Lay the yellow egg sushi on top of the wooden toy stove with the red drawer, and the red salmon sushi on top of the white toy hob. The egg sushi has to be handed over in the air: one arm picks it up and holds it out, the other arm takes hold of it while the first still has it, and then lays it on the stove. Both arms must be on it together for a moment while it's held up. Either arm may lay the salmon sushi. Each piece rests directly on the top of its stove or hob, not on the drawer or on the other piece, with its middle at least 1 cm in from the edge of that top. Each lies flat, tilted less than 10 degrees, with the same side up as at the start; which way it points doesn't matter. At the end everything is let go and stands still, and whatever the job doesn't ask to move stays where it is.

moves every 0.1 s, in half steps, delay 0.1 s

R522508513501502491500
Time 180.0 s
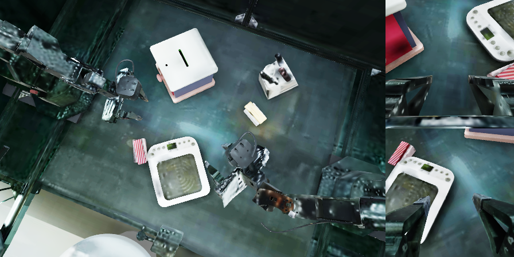C579 R514645257441564549570510571052 L461661293561575476527509596052

R542514527501502480500
R573520550498504471500
R595522563495506463500
R609526571489510464500
R611530572483514466500
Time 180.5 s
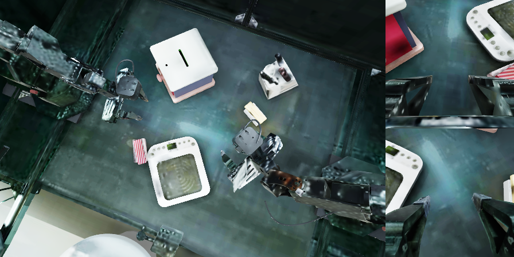C579 R533652269463579549570490570052 L461661293561575476527509596052

R611530571477516472500
R607530567475516477500
R588524555478516487500
R566518542481516494500
R533506520489510500500
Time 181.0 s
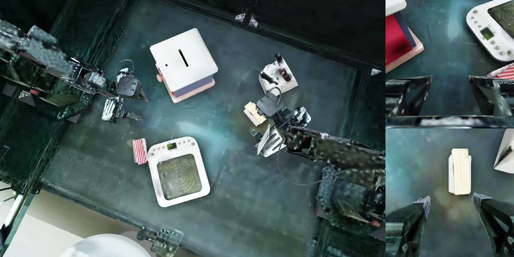C579 R553658281481590539574488566052 L461661293561575476527509596052

R509500507495504504500
R497496499
R496494499
R494494502
R496494501
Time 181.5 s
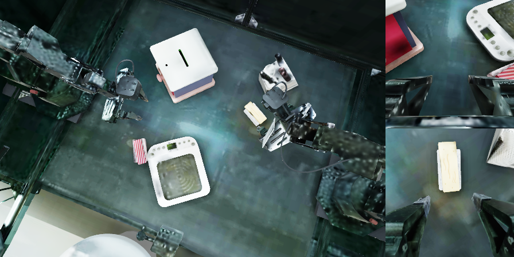C579 R555658282481591537576490564052 L461661293561576476527509596052

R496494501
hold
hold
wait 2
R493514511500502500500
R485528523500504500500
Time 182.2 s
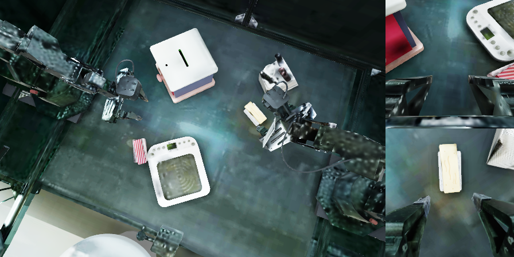C579 R554659283480591537576490564052 L461661293561576476527509596052

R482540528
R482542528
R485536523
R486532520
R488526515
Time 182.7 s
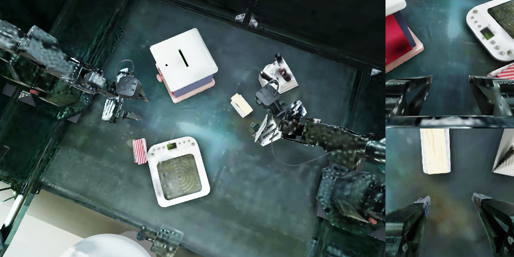C579 R552666287481591537577490563052 L461661293561576476527509596052

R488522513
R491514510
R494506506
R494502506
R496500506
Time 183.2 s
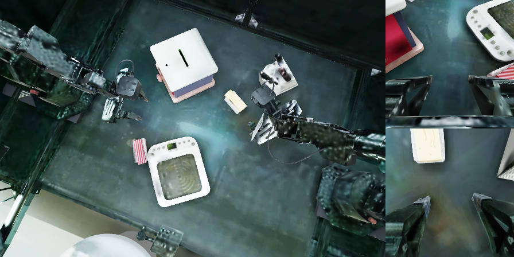C579 R551669288481591537576490564052 L461661293561576476527509596052

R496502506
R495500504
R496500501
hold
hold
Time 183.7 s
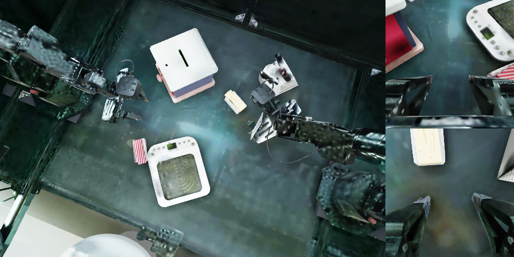C579 R551669289480591538577490563052 L461661293561576476527509596052

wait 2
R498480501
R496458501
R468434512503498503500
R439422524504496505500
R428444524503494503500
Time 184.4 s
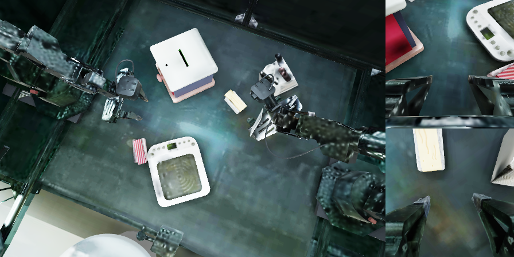C579 R547661291481591538577490563052 L461661293561576476527509596052

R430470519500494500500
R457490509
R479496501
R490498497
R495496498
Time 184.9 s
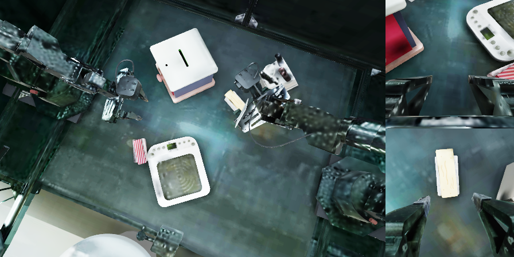C579 R539658294481591538576490564052 L461661293561576476527509596052

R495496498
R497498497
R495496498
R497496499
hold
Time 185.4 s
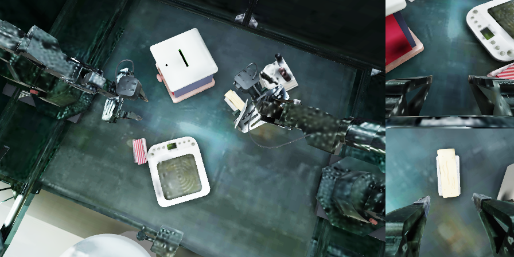C579 R538658294480591537575489565052 L461661293561576476527509596052

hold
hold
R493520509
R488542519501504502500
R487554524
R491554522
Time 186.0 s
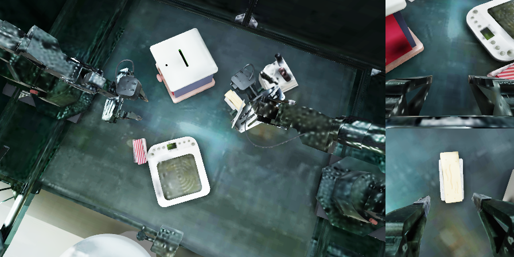C579 R536663295480590538575490565052 L461661293561576476527509596052

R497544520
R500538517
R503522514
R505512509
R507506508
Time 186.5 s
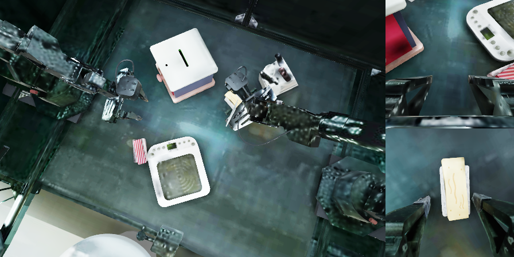C579 R535669298480590538575490565052 L461661293561576476527509596052

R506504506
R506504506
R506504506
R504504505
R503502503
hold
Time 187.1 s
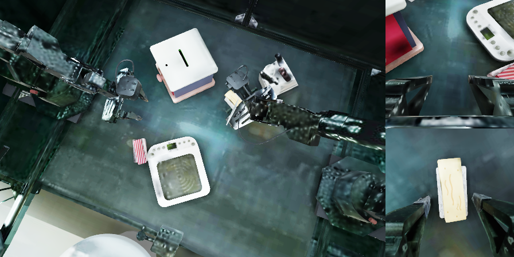C579 R535669298480590538576490564052 L461661293561576476527509596052

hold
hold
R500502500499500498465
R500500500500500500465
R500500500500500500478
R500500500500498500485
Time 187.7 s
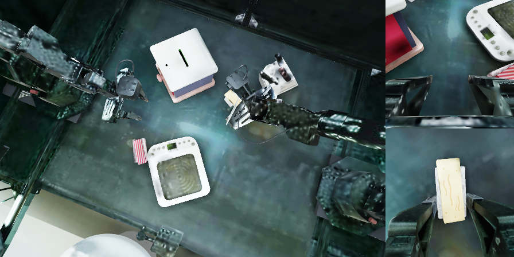C579 R535669298480590538576490564034 L461661293561576476527509596052

R501500497500500500485
R499500498500500500485
R497472499 L502478499497500486500
R494446496500498500490 L504456501495500474500
R475400494502480499490 L507426502491500458500
R453366494505462502490 L507410502488500449500
R426358489503448503490 L521396505488498443500
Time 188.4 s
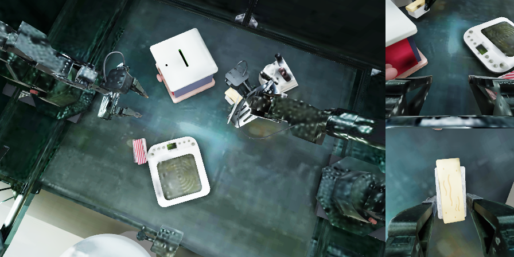C579 R532654299477591535565487575034 L464647294580554473528506596052

R403360484500440506490 L532388507492496441500
R382386481496434506490 L564420519498490458500
R369408479494432506490 L592452531504482475500
R380448480491440505490 L593476532504482488500
R397474480491448505490 L579486525504488492500
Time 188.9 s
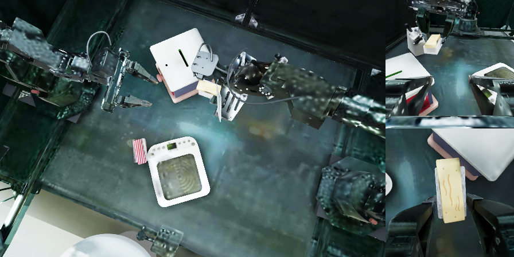C579 R510636297463591519525490596034 L478634297592533479522500597052

R438486486493470505490 L547494517501494497500
R466488489497488503490 L524496508
R485492493 L509496501
R488492491 L504496501
R491492493 L504498501
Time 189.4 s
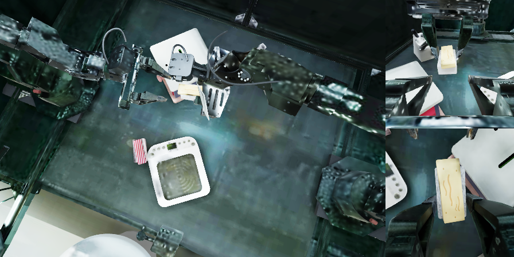C579 R504635297461591512514493599034 L483633299593532481520499598052

R491492493 L504498501
R494492494
R497492497
L503496501
R497496499
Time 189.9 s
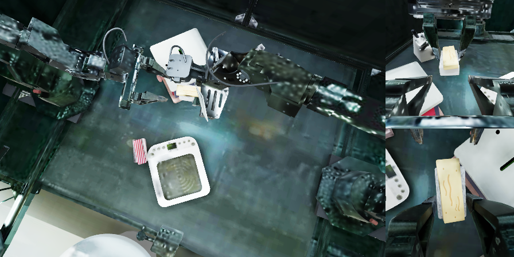C579 R503635296460591512513493599033 L483633299593532481520499598052

hold
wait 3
L518512496
L537522491
L545516490
L545506490
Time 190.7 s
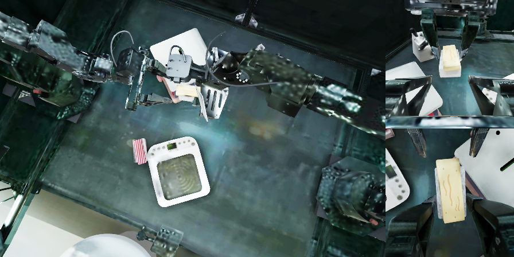C579 R502635296460591512513493599033 L489636298593532481520499598052

L537500491
L532498495
L518500496
L508496499
hold
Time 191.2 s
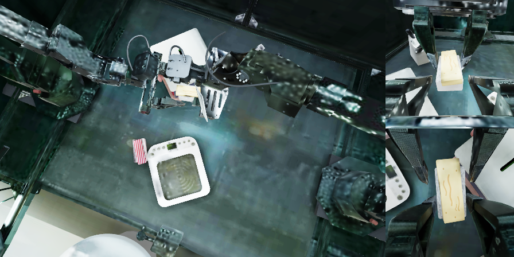C579 R502635296460591512513493599033 L494636297593532481520499598052

hold
L500498500501500497465
L500498500501500497465
L497498499500500500478
L497500499500500500485
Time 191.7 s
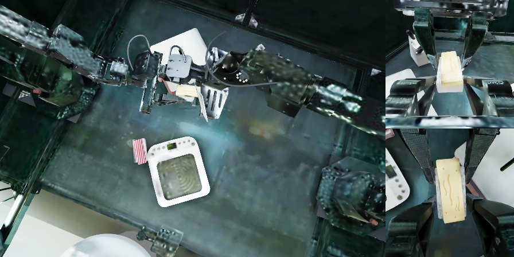C579 R502635296460591512513493599033 L495636297593532481520499598033

L499498498500500500485
L497500499500500500485
hold
hold
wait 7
R502502499500500500520
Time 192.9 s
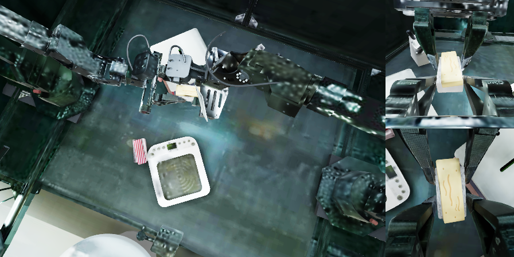C579 R502634296460591512513493599033 L494636297593532482520499598033

R502500499500500500520
R502500499500500500515
hold
hold
hold
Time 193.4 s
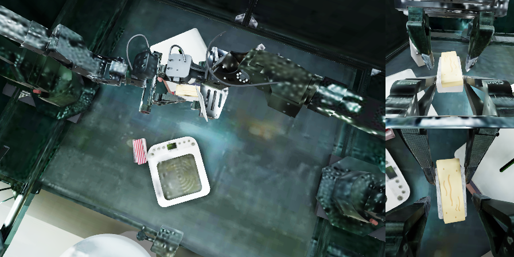C579 R502634296459591512513493599051 L494635297593531482519500598033

hold
R502504499
hold
R512492498
R525478497
R542458491498504501500
R554442491498508501500
R510458469492524501500 L490500525500494500490
R459482445484540502500 L482498549499486498490
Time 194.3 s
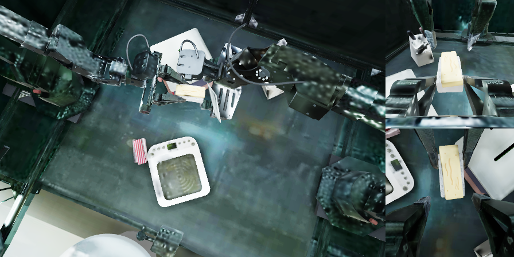C579 R509625293459590513520495598051 L494636297593532482520499598033

R407514425480546499500 L466492593500472494490
R379540418480544497500 L453490623499464492490
R375566424481548494500 L456498631499460496490
R378578434483554493500 L460510623500462500490
R386592439485558495500 L479528584499472504490
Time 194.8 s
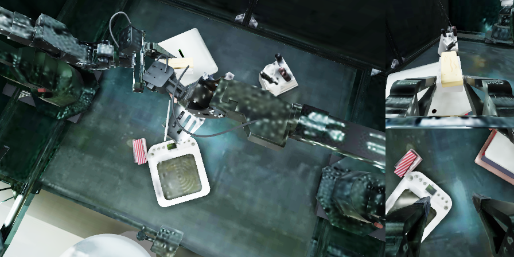C579 R486632276465593513558510581051 L485636320596529504496498600033

R392598443490560495500 L494542555498482505490
R397604446491562499500 L503542526498492505490
R401604444495562504500 L506534517
R419584457498550505500 L505518509
R436568464500538506500 L503510508
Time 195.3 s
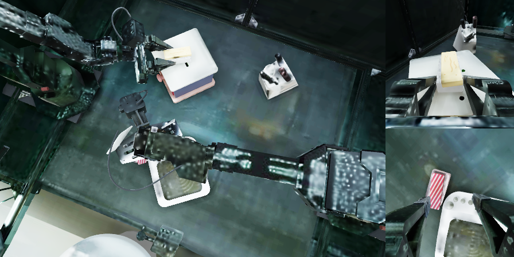C579 R464653264473594520589516543051 L485642326594532510490498599033

R464536483501520504500 L500504506
R484518497503508501500 L500502506
R492504503 L500502506
R495506504 L500502506
R498504505 L498504507
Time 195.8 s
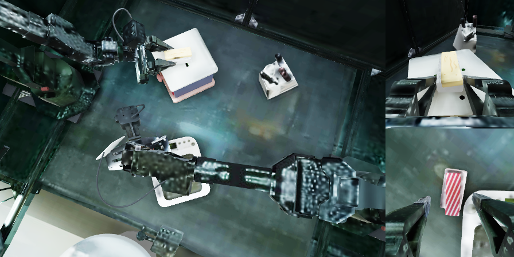C579 R460657261473594522592518535051 L486643326594531510490498599033

R497504503 L500502506
R499504504 L499502504
L499504503
hold
hold
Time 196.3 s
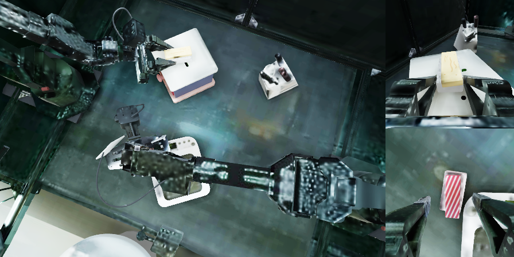C579 R459657262474594523592517535051 L486643327594531511489499599033

hold
R500518513495500498500 L501502502500500500520
R498536530488502496500 L500502500500500500520
R497546533490502497500 L500498500499500498515
R497546539 L502496493
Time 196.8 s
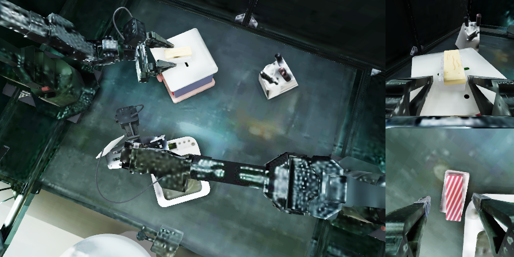C579 R459663265475595519593517533051 L485643328594532512488499599052

R495538532 L488484491
R494530519 L477472489
R495516508 L450448497502498493500
R496506508 L430432500502496489500
R498500505 L433442556502476495500
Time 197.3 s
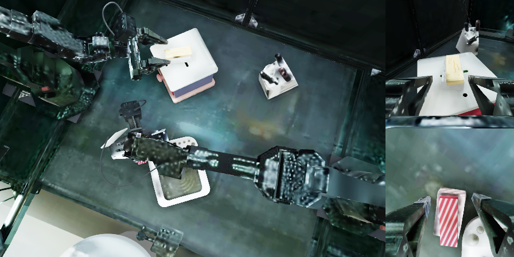C579 R458668267475595519593517533051 L478635327595528513486500599052

R498496505 L447460613501458502500
R500498506 L461478627498454507500
R501498504 L476480609498462507500
R503500508 L491484558501480504500
R502500506 L501486525502492499500
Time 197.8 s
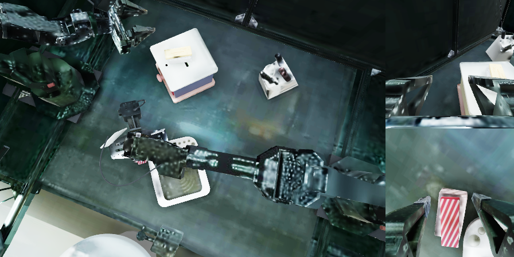C579 R457668267475595519593518533051 L469631348587532538460500592052

R501500504 L505490507
L506490504
L506490504
L506490504
L503492503
